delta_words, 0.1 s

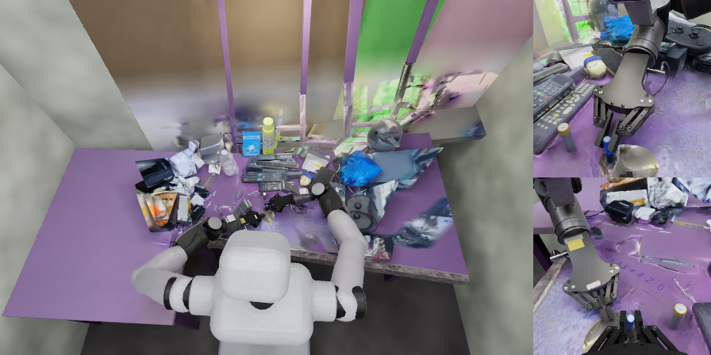R 1 1301 592, -90 43 -8, -4 9 99, 9. L -22 1331 556, 77 48 42, 48 -1 -88, 0. Camera 1342, 0 87 50, 100 0 0

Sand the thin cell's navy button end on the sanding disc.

R right 2 down 4 away 4 tipright 1 close 9 L left 2 down 3 near 1 tipleft 1
